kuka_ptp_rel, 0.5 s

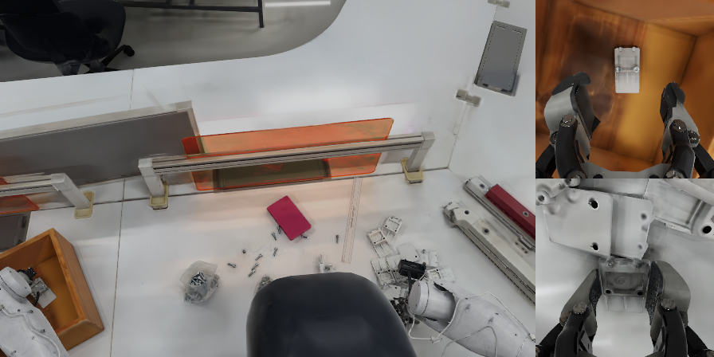R joints -58 -15 26 -109 12 45 32, 293 -343 19, 15 3 -99, -31 -95 -8, 44. L joints 60 -58 -119 -65 74 3 -70, 446 686 157, 40 35 -85, 66 -75 0, 63. Camera 59 38 1257, 50 -3 -87, -10 -99 -2

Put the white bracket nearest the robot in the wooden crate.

R: GRIP(0.0)
L: PTP_REL {A1 -0.39, A2 0.67, A3 -0.01, A4 -1.75, A5 -0.02, A6 0.23, A7 -2.43}
L: GRIP(64.1)
